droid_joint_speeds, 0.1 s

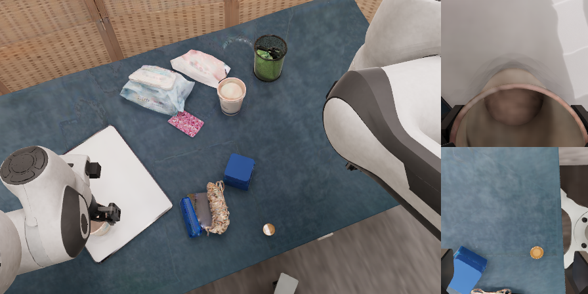R joints -1 -40 1 -153 1 111 46, 328 -250 305, -2 0 -100, -100 2 2, 85. L joints 6 3 -5 -158 1 161 -30, 390 256 58, 0 0 -100, -25 -97 0, 71. Camera 112 33 871, 42 -12 -90, -27 -96 0

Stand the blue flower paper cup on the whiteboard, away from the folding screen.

[0.00, 0.00, 0.00, 0.00, 0.00, 0.00, 0.00, 0.00, 0.00, -0.08, -0.02, -0.02, 0.00, -0.05, -0.03, 0.16]
